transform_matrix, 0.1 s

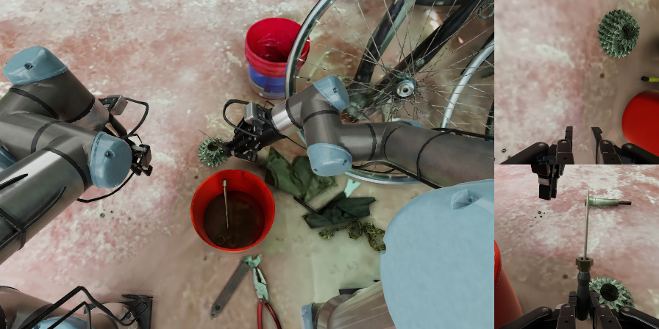R 429 20 110, 0 70 -71, 100 0 -1, 17. L 365 233 140, -17 -27 -95, -21 -93 30, 24. Camera 78 5 765, 42 -4 -91, -5 -100 2
right matrix: 0.003 1.000 -0.004 0.429 0.710 0.001 0.705 0.020 0.705 -0.006 -0.710 0.110; gripper: 0.017
left matrix: 0.963 -0.211 -0.168 0.365 -0.251 -0.930 -0.270 0.233 -0.099 0.302 -0.948 0.140; gripper: 0.024

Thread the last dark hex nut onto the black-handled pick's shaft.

right matrix: 0.005 1.000 -0.006 0.429 0.710 0.000 0.704 0.020 0.704 -0.008 -0.710 0.110; gripper: 0.000
left matrix: 0.960 -0.228 -0.162 0.360 -0.264 -0.931 -0.251 0.242 -0.093 0.283 -0.954 0.135; gripper: 0.025
